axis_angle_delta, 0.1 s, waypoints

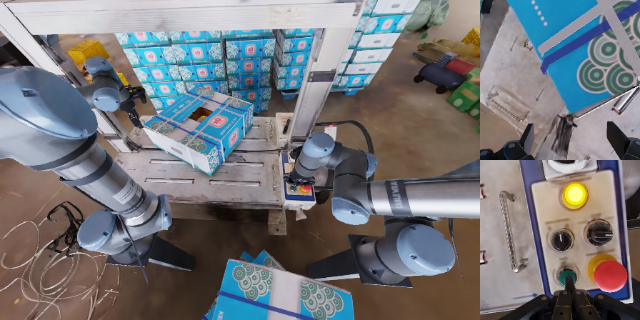R 256 -190 78, 9 0 -100, -14 -99 -1, 0. L 531 589 192, 17 10 -98, -82 -53 -19, 88. Camera -115 3 757, 59 7 -80, 7 -100 -4

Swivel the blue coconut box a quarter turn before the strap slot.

right position: -0.1 0.0 0.8; rotation: 0.23 -0.43 0.87 0.3; gripper: 0.0
left position: 0.0 0.0 0.0; rotation: 0.42 -0.59 0.69 0.4
